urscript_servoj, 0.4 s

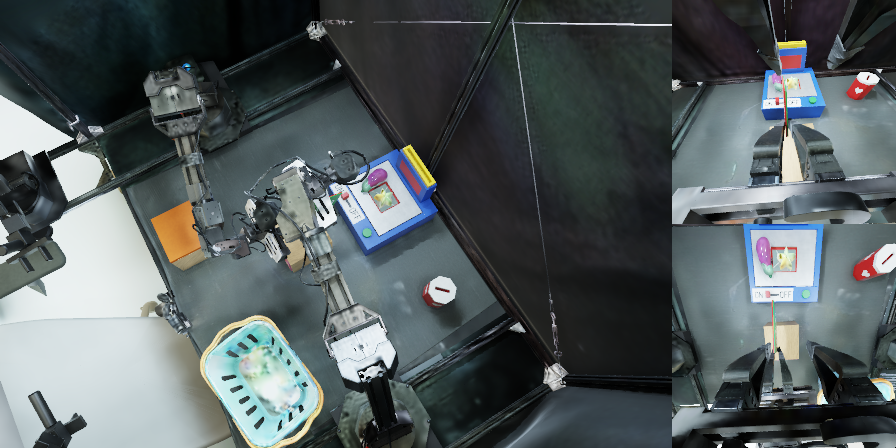R joints -7 25 -36 -16 99 81, 108 4 254, 27 0 -96, 0 -100 0, 51. L joints -16 28 -5 61 94 -118, 69 29 181, 92 1 -40, 1 -100 -1, 4. Camera -33 -301 1193, 15 26 -95, 86 -50 0
servoj([-0.1242, 0.4290, -0.6263, -0.2716, 1.7198, 1.4140]) # right
rq_move(40) # right
servoj([-0.2739, 0.4835, -0.0792, 1.0635, 1.6467, -2.0607]) # left
rq_move(239) # left

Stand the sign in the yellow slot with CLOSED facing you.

servoj([-0.1178, 0.4423, -0.6558, -0.2751, 1.7271, 1.4199]) # right
rq_move(46) # right
servoj([-0.2739, 0.4723, -0.0818, 1.0639, 1.6482, -2.0640]) # left
rq_move(255) # left
